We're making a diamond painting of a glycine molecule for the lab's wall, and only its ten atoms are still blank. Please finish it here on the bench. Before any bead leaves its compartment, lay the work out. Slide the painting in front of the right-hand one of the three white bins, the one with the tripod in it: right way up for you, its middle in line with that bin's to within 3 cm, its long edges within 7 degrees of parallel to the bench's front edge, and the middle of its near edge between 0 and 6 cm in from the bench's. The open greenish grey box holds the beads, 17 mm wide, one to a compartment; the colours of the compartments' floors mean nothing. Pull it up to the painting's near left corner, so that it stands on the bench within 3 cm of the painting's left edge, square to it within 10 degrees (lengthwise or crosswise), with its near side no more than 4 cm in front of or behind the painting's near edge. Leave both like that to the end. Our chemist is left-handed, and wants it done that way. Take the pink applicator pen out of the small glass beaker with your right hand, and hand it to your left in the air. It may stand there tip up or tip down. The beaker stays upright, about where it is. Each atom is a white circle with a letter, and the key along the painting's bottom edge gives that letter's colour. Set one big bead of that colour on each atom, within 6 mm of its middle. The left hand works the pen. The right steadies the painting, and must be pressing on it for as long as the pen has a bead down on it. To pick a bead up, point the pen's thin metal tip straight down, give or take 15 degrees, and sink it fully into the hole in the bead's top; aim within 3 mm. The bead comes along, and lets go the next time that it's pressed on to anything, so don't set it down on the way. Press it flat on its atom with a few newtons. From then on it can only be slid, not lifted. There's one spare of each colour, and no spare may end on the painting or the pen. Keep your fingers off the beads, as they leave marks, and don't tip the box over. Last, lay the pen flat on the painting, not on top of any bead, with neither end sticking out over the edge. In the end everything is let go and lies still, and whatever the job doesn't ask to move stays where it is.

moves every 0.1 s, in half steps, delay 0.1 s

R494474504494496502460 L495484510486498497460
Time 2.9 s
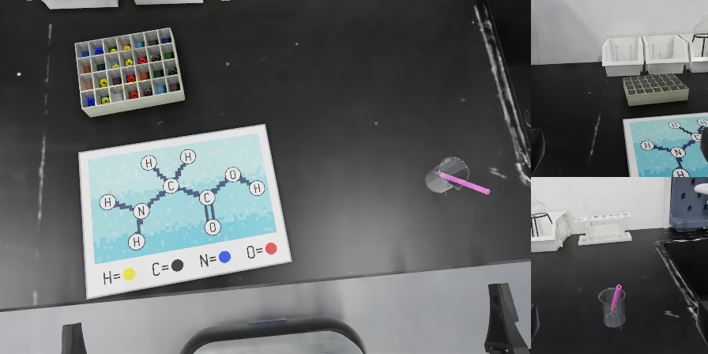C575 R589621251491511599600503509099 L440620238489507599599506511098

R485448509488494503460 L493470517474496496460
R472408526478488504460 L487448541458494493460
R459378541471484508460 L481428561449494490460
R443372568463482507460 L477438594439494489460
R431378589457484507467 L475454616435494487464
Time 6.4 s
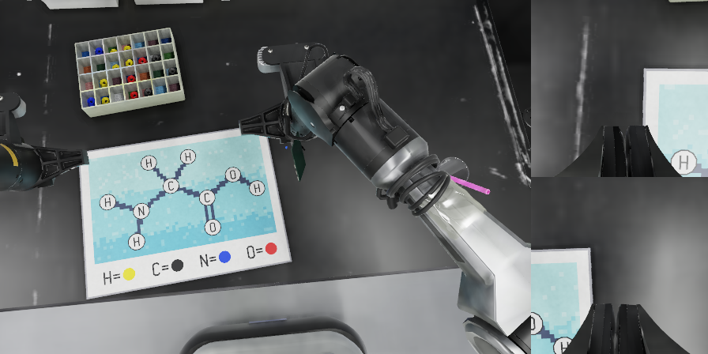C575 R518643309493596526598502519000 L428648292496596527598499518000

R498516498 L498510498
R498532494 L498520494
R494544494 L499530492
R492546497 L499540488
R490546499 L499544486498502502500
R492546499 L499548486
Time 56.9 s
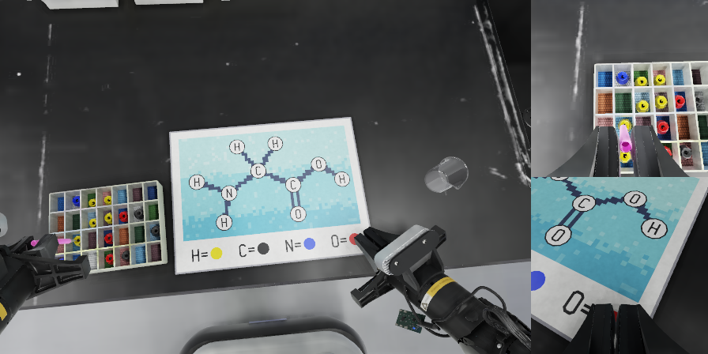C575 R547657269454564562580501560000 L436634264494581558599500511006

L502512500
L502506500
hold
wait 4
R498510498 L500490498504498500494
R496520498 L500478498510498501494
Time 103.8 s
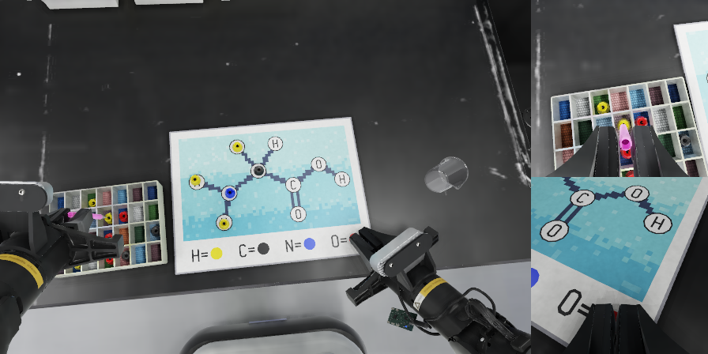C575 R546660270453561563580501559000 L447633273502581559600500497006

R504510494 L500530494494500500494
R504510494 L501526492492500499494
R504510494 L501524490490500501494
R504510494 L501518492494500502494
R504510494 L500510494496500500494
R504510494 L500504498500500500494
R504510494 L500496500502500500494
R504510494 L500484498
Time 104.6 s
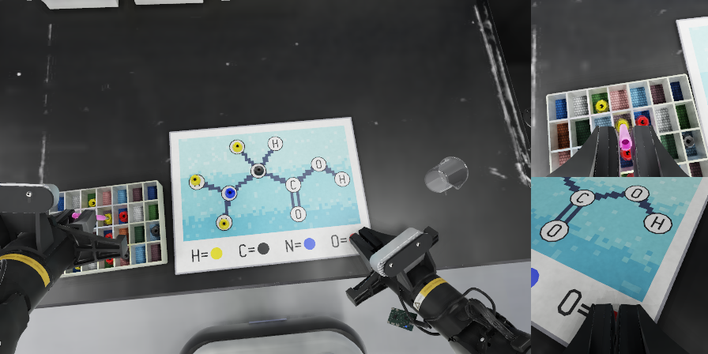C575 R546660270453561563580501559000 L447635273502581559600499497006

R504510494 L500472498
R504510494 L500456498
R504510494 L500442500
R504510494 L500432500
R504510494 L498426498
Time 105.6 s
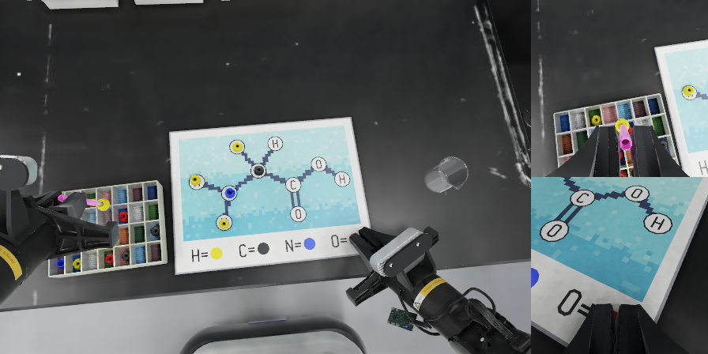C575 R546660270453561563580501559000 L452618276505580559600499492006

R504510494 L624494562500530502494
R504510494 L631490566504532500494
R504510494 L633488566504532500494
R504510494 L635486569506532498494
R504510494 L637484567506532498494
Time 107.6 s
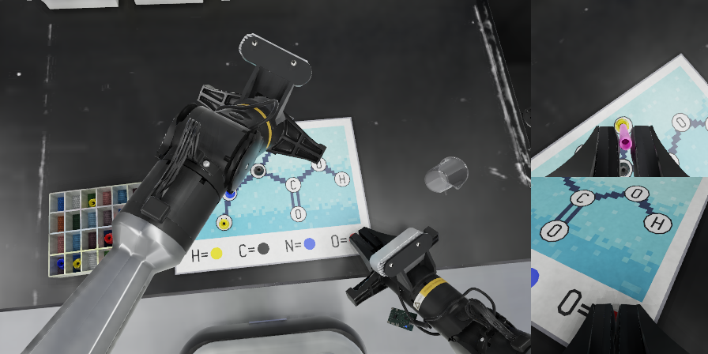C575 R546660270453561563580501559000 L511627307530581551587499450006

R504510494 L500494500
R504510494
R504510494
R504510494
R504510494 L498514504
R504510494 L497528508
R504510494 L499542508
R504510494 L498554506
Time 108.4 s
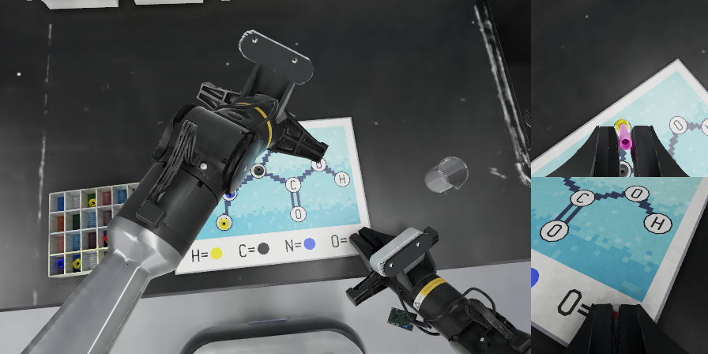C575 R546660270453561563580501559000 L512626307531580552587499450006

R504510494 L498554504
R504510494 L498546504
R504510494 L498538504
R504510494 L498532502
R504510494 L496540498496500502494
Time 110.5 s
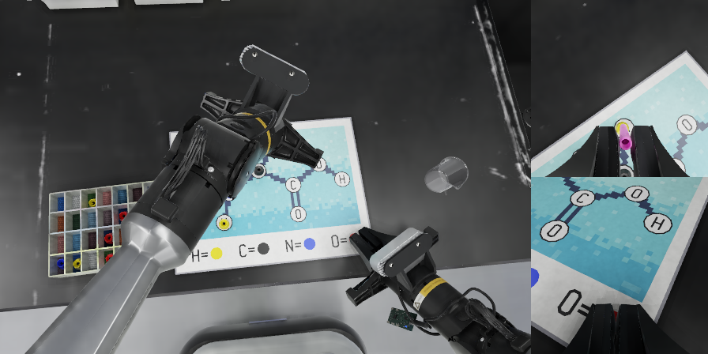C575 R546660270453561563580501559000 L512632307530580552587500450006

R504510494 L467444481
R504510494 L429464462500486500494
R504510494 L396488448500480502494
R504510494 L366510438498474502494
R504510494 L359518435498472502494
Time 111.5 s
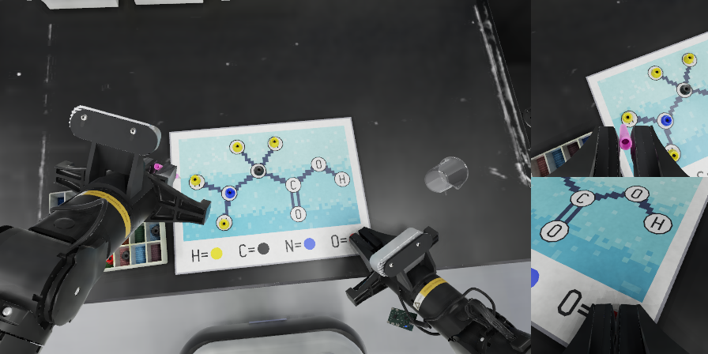C575 R546660270453561563580501559000 L473621284516579559597499474006

R504510494 L396544450494476502494
R504510494 L421550462494480502494
R504510494 L438550471494484502494
R504510494 L463544485494490502494
R505510492 L480538496492496501494
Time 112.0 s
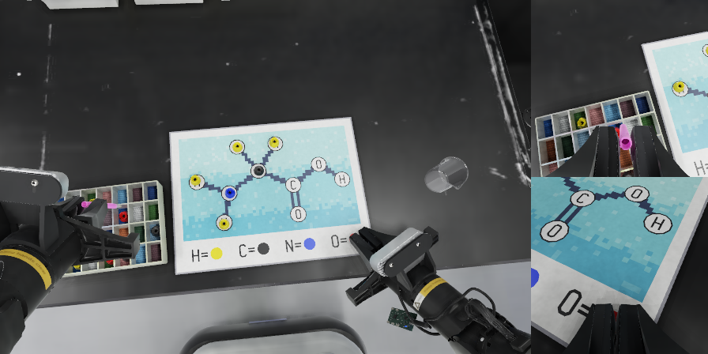C575 R546660270453561563580501559000 L454623274507578562599500489006

R504510494 L492534501492498499494
R504510494 L496532504492498499494
R504510494 L498532504492498499494
R504510494 L496534504492498499494
R504510494 L496530502492498499494
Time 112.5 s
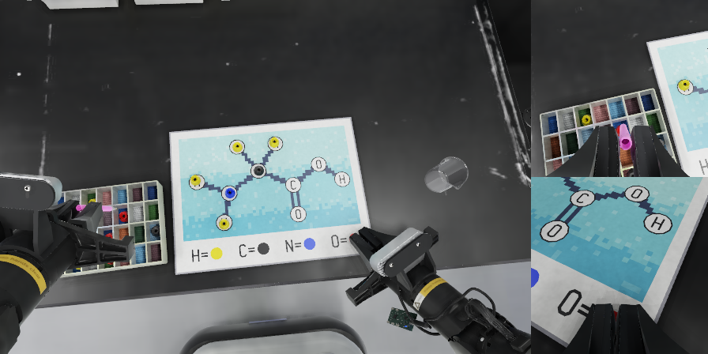C575 R546660270453561563580501559000 L453624273506578562600500490006

R504510494 L498522500494500500494
R504510494 L500512500
R505510492 L500506500
R504510494
R504510494
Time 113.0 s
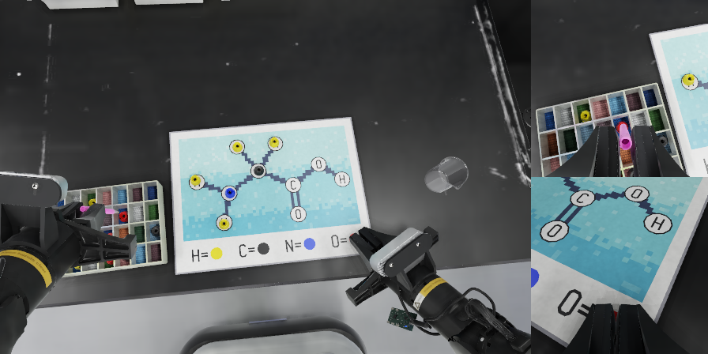C575 R546660270453561563580501559000 L453627273506580560600499490006

R504510494
R504510494 L500510500
R504510494 L500518500498500502494
R504510494 L500526500
R504510494 L500528500
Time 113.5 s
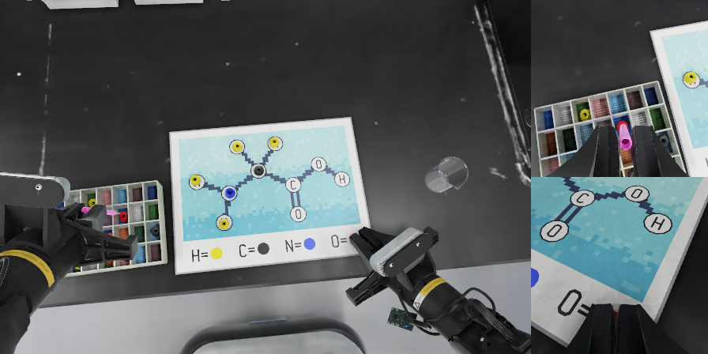C575 R546660270453561563580501559000 L453629273506581559600500490006

R504510494 L498526500
R504510494 L500524502
R504510494 L500526498496500500494
R504510494 L498530494494500502494
R504510494 L499528492492500501494
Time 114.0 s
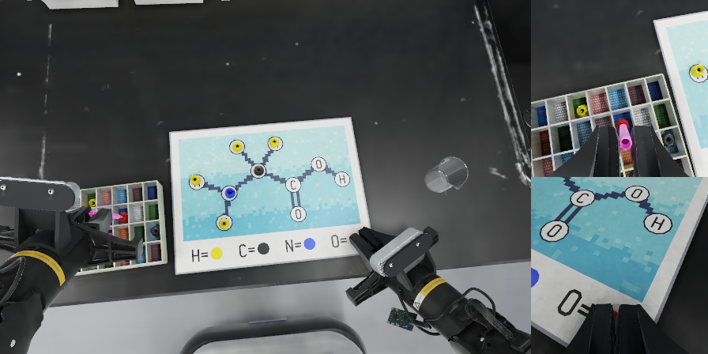C575 R546660270453561563580501559000 L452635273506581558600500491006

R504510494 L499524490492500501494
R504510494 L499518492494500502494
R504510494 L500510494496500500494
R505510492 L500504498500500500494
R504510494 L500496500502500500494
R504510494 L500484500
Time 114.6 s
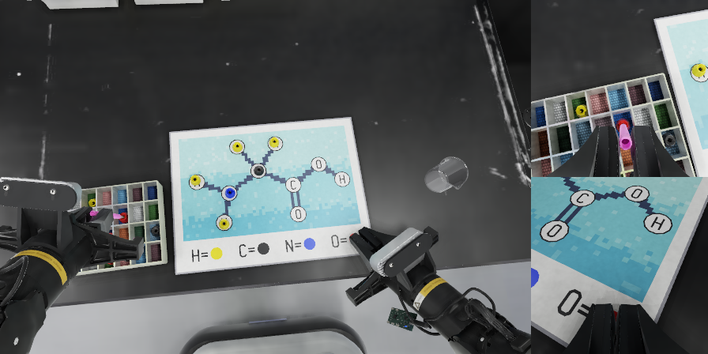C575 R546660270453561563580501559000 L452635273506581558600500491006

R504510494 L500472498
R504510494 L500456498
R504510494 L500442498
R504510494 L498430500
R504510494 L498426498
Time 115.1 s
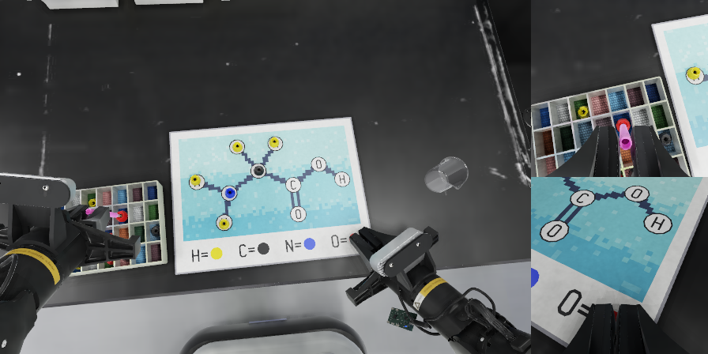C575 R546660270453561563580501559000 L453630273506581558600499490006

R504510494 L512422497502504500494
R504510494 L526420496502508500494
R504510494 L572444498502520500494
R504510494 L612468499502532502494
R504510494 L644486499500540502494
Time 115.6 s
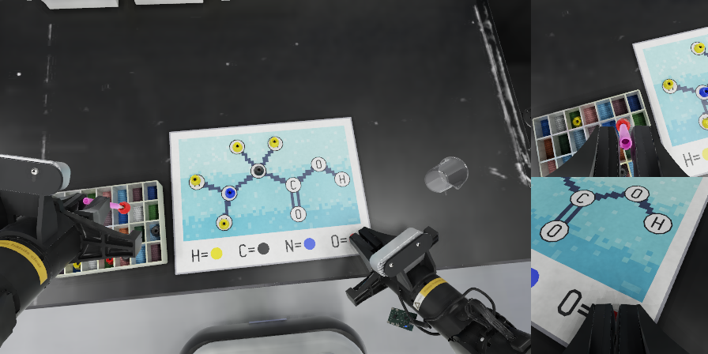C575 R546660270453561563580501559000 L460618274511581558599499483006

R504510494 L656494502500544502494
R505510492 L662498502500546500494
R505510492 L664496503502548500494
R504510494 L660508506504544498494
R504510494 L658518506506540496494
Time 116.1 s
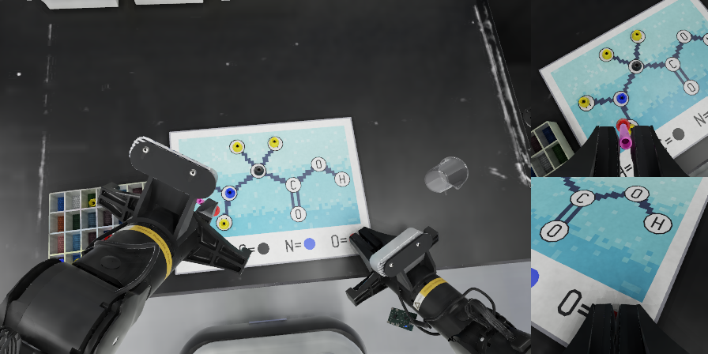C575 R546660270453561563580501559000 L492620275527582550588500453006

R504510494 L638526505506532496494
R504510494 L620524503506526496494
R504510494 L592512503506520496494
R505510492 L572502502506516494494
R504510494 L544486501506510494494
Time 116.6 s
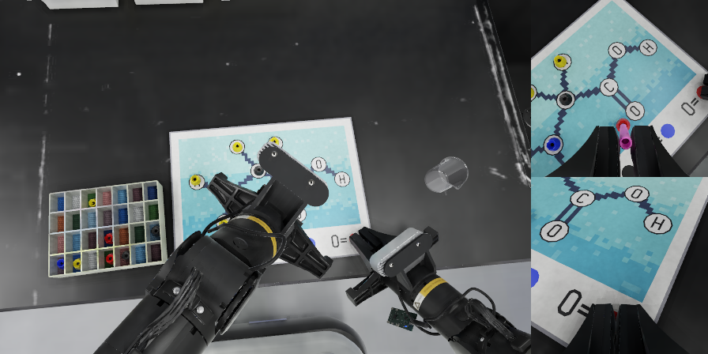C575 R546660270453561564580501559000 L516631276536583543577500436006

R504510494 L526474500506504494494
R504510494 L514466499506502494494
R504510494 L510464499509502493494
R504510494 L508464499508502495494
R504510494 L508466499506502494494
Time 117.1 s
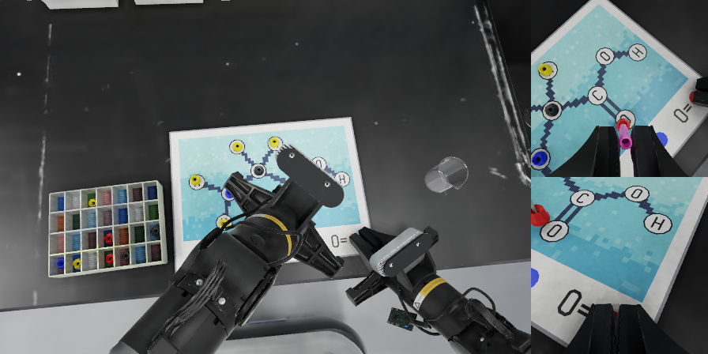C575 R546660270453561564580501559000 L519633276537583542575500434006

R504510494 L506470496504502494494
R504510494 L504476498
R504510494 L502486498
R504510494 L500494498
R505510492
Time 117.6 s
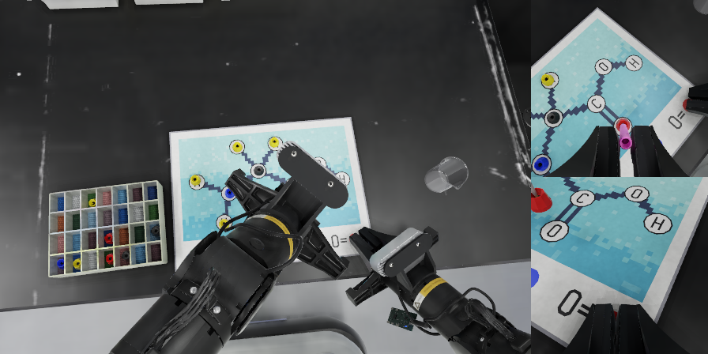C575 R546660270453561564580501559000 L520629276540580544575499433006

R505510492
R504510494
R504510494
R504510494
R504510494
R504510494 L500508504
R504510494 L500516506502498500494
R504510494 L500524506
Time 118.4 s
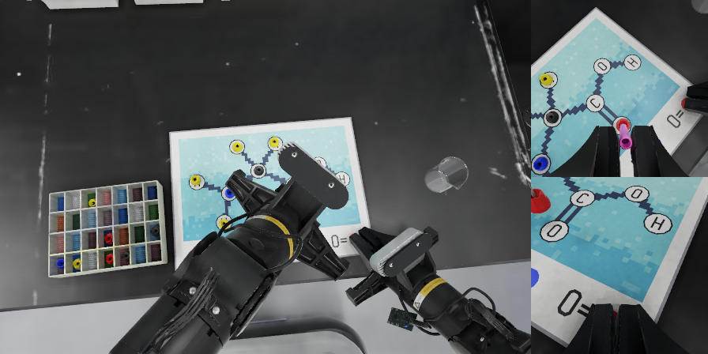C575 R546660270453561564580501559000 L520629276540581544574499433006

R505510492 L500532506
R504510494 L498538504
R504510494 L498540502
R504510494 L498538502
R504510494 L500534502
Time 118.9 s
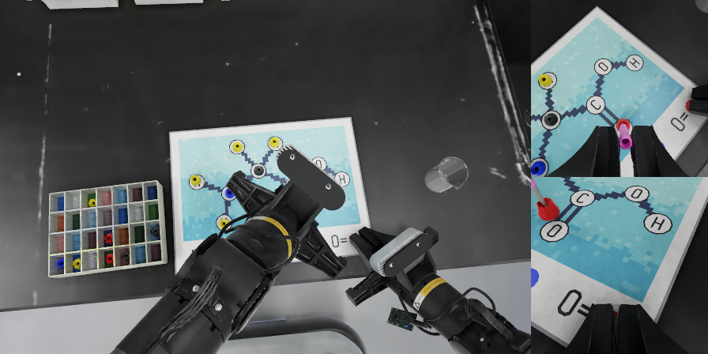C575 R546660270453561564580501559000 L520632277540580545575500433006

R504510494 L496538498496498504494
R504510494 L492544493491498507494
R504510494 L489550487489500509494
R504510494 L487552483489500511494
R504510494 L483552481487500511494
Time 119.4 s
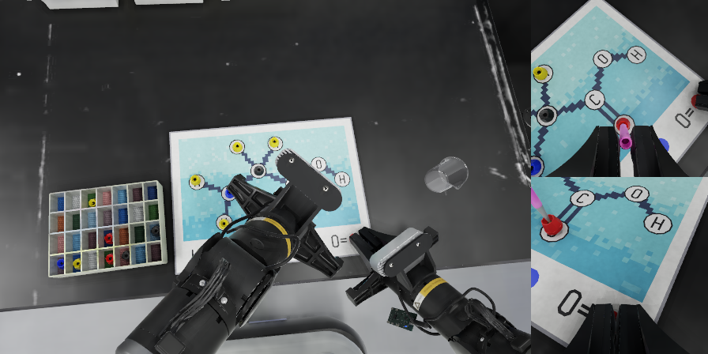C575 R546660270453561564580501559000 L520636276539581544575500434006

R504510494 L480560476483500513494
R504510494 L485546483487500511494
R504510494 L489534489491500507494
R504510494 L492526493496498504494
R505510492 L496516498498498502494
R504510494 L498506500500498500494
R504510494 L502496504502498498494
R504510494 L502486504
R504510494 L500474502
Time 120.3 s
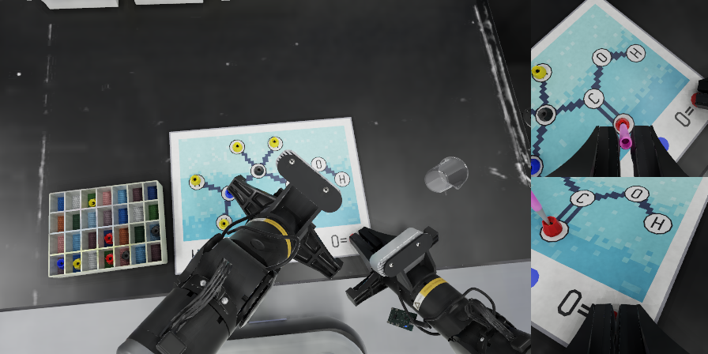C575 R546660270453561564580501559000 L520636276539581543575500433006

R504510494 L500460502
R504510494 L498452500
R505510492 L478448498502496500494
R504510494 L460448495500492502494
R504510494 L419468490500482502494
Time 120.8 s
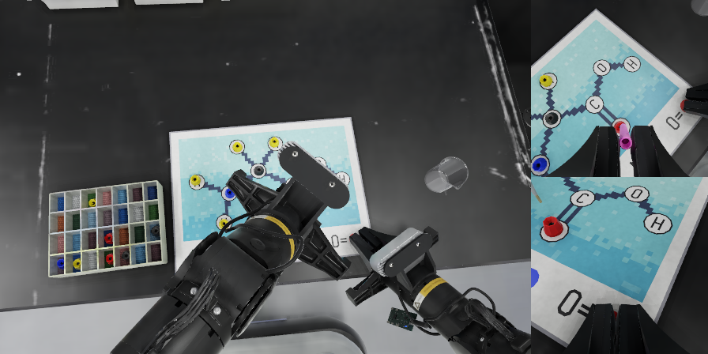C575 R546660270453561564580501559000 L520628276540580544575499434006

R505510492 L383486489500472502494
R504510494 L353506485498466504494
R504510494 L343516482498462504494
R504510494 L341518482498462504494
R505510492 L343520482498462504494
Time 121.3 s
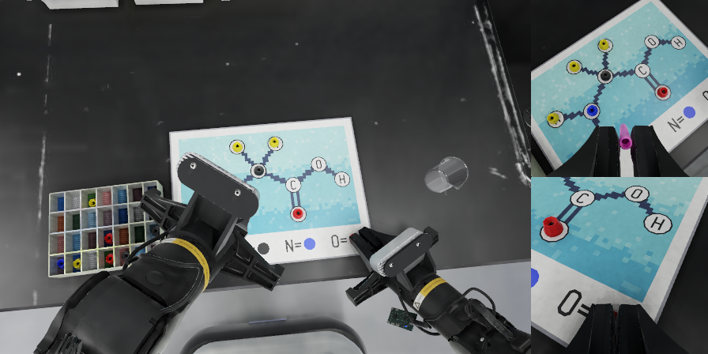C575 R546660270453561564580501559000 L495622272531580552586499449006

R504510494 L359526483496466504494
R504510494 L375536484496468504494
R504510494 L401544486494476506494
R504510494 L423546490494478504494
R504510494 L456536497494488502494
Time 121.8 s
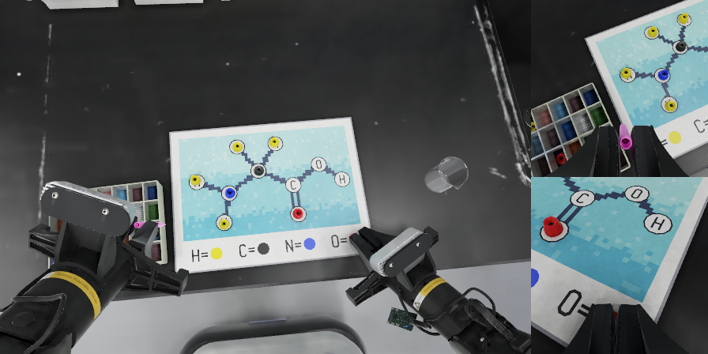C575 R546660270453561564580501559000 L469623268518579558596500471006

R504510494 L478530500496494502494
R504510494 L492526503
R504510494 L496524504
R504510494 L496524504494498502494
R504510494 L496524504494498502494
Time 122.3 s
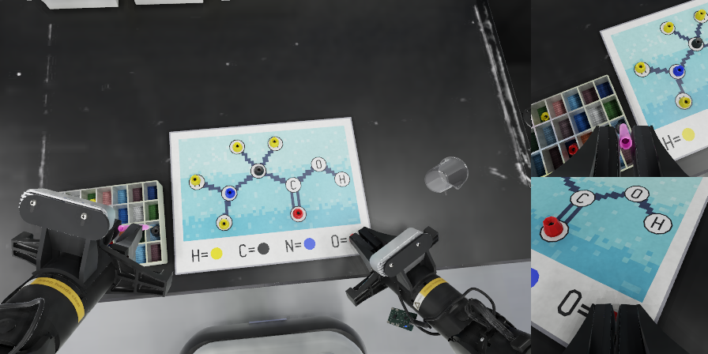C575 R546660270453561564580501559000 L466624267516579559596500474006

R504510494 L496524504494498502494
R504510494 L498518502
R504510494 L498510502
R504510494 L498504500
R504510494
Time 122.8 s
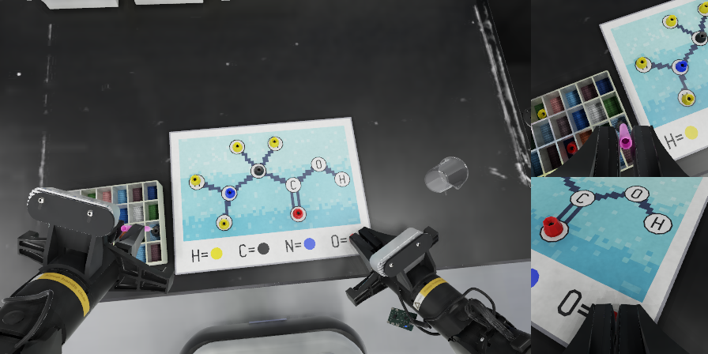C575 R546660270453561564580501559000 L465627267516581557597500474006

R504510494
R504510494
R505510492 L498510500
R504510494 L498520502
R504510494 L498526502
R504510494 L500526502
R504510494 L502524500
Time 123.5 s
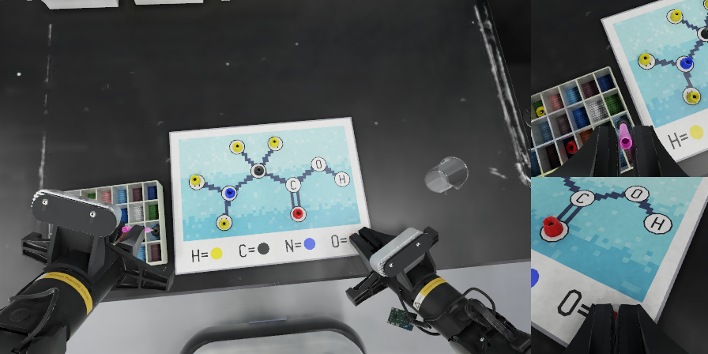C575 R546660270453561564580501559000 L465630268515581557597500475006

R504510494 L502524500
R504510494 L502528498498500500494
R504510494 L500530494494500502494
R505510492 L501526492492500501494
R504510494 L499524488490500501494
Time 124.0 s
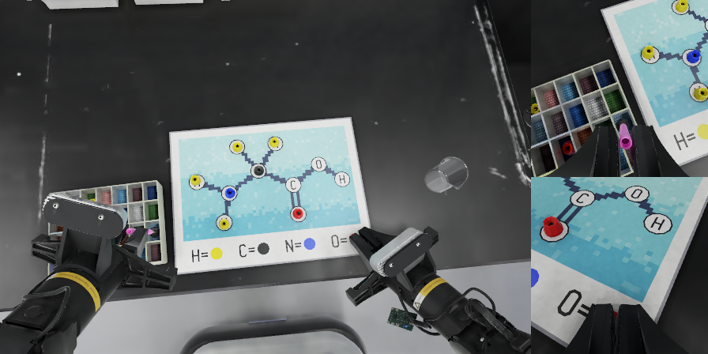C575 R546660270453561564580501559000 L465635268515581556597500475006

R504510494 L501518490494500502494
R504510494 L500512494496500502494
R505510492 L500504494500500500494
R505510492 L500496496502502500494
R504510494 L500484494
R504510494 L500472494
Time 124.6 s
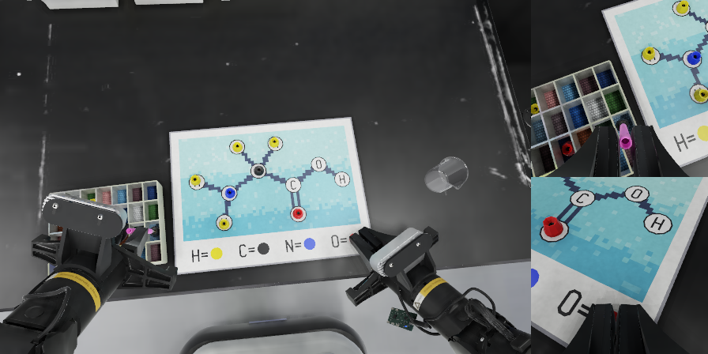C575 R546660270453561564580501559000 L465635268515581557597500476006

R504510494 L500458494
R505510492 L502444498
R504510494 L502432498
R504510494 L500426498
R505510492 L510422501
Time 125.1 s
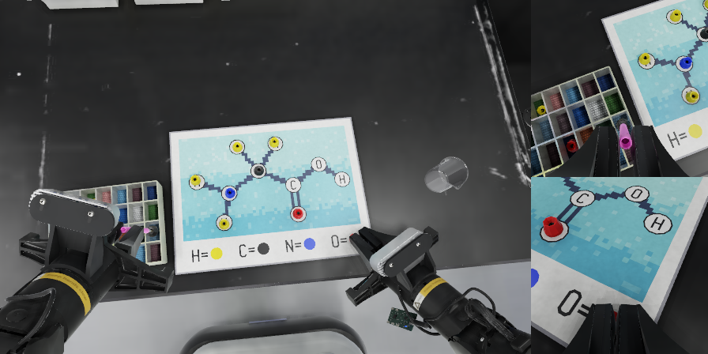C575 R546660270453561564580501559000 L465628267515581556597499475006

R504510494 L518422503502504500494
R504510494 L553444516502514500494
R505510492 L586468527502522500494
R504510494 L617488539500528500494
R504510494 L631496544500530500494
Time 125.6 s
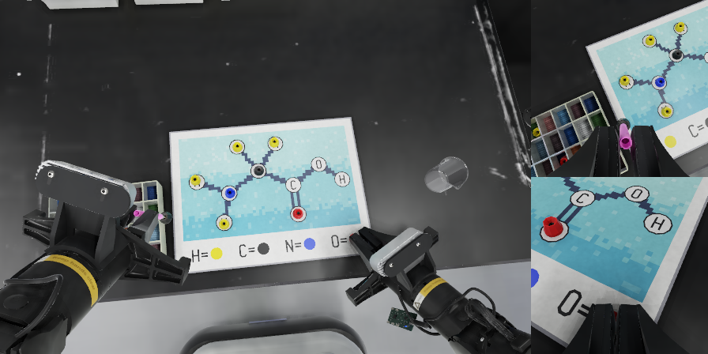C575 R546660270453561564580501559000 L474618271520581555594500467006

R504510494 L639494549502532498494
R505510492 L641490551506532498494
R504510494 L637498549506530496494
R504510494 L631506544506528496494
R505510492 L614512535506522494494
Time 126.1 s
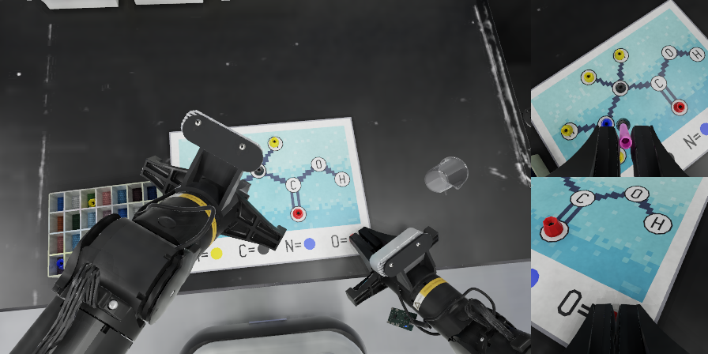C575 R546660270453561564580501559000 L501623282529583548586500449006

R504510494 L596510527506518494494
R504510494 L575498520508512495494
R504510494 L561486515509510493494
R504510494 L540472507509506493494
R504510494 L524462504509504493494
